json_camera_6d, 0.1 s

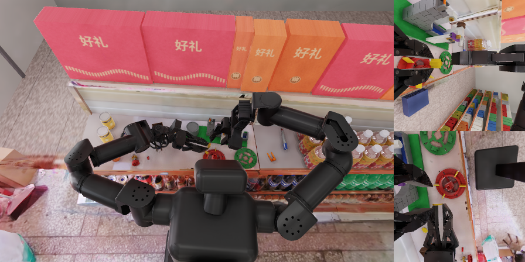R 95 46 1076, -35 46 81, -93 -29 -24, 48. L 42 77 1116, 92 27 27, -10 85 -52, 21. Camera 1088, 1 -53 -85
{"right": {"position": [0.095, 0.046, 1.076], "rotation": [-0.128, 0.837, -0.532, -0.926, -0.292, -0.238], "gripper": 0.048}, "left": {"position": [0.042, 0.077, 1.116], "rotation": [0.374, -0.450, -0.811, -0.100, 0.850, -0.518], "gripper": 0.021}}

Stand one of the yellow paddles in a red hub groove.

{"right": {"position": [0.082, 0.039, 1.065], "rotation": [-0.109, 0.846, -0.522, -0.920, -0.285, -0.270], "gripper": 0.049}, "left": {"position": [0.042, 0.076, 1.116], "rotation": [0.374, -0.451, -0.810, -0.099, 0.849, -0.518], "gripper": 0.010}}
